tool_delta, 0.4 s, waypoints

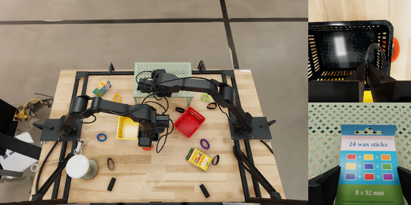R 23 857 510, 0 77 63, 100 0 1, 66. L -42 941 278, 2 100 0, -10 0 -99, 2. Camera 1025, -1 90 43, 100 1 0

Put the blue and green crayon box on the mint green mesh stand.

R492500510499500500514 L502495559500497499498
